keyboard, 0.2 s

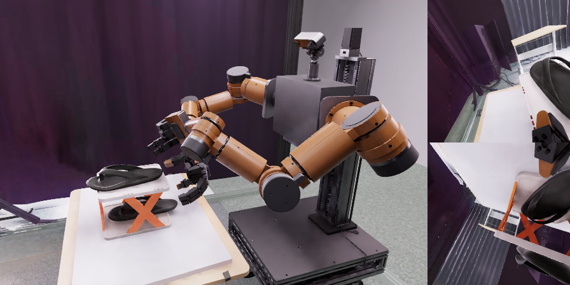R -149 639 1185, -88 46 -12, 4 33 94, 115, tips -94 -59 160, -151 -179 145, -128 -201 141, -37 -90 42, -19 -109 35. L -200 452 1083, -62 61 -50, -73 -21 65, 115, tips -93 59 160, -149 177 143, -127 202 140, -37 90 43, -18 109 36. Base. Camera 729, 0 34 94, 100 0 0

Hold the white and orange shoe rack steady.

R> d2 r3 w2 x1 L> d2 r5 s6 x1
